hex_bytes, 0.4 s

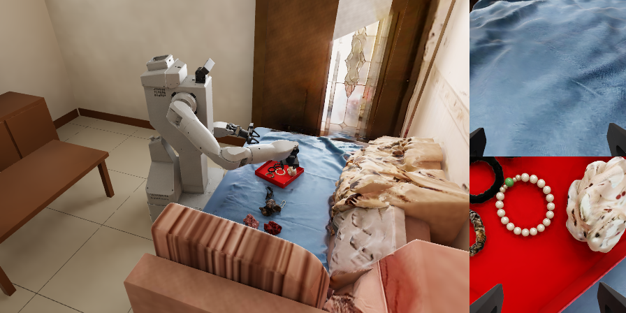R 346 1209 1631, -2 95 32, 100 0 7, 71. L 177 1229 2027, 93 34 -13, -14 2 -99, 89. Base. Camera 1302, 0 56 83, 100 0 0

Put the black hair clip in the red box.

6126417377C680D89235D80080080080080080001E800800800
